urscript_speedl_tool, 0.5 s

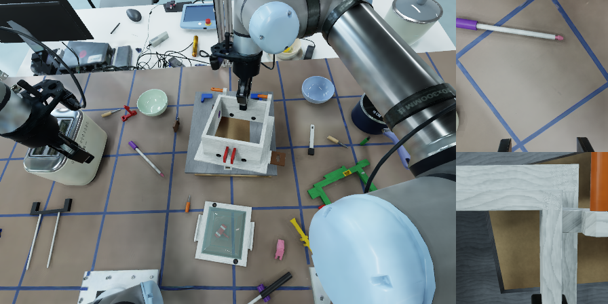R 17 543 406, -6 96 -26, 21 26 94, 11. L -390 461 215, -1 100 3, 84 2 -55, 47. Camera 795, -5 91 41, 100 6 0

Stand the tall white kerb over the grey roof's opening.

speedl(in_tool([0.040, 0.043, 0.053, -0.21, -0.02, -0.13]), a=5) # right
rq_move(255) # right
speedl(in_tool([-0.001, 0.000, 0.000, 0.01, 0.00, 0.00]), a=5) # left
rq_move(119) # left
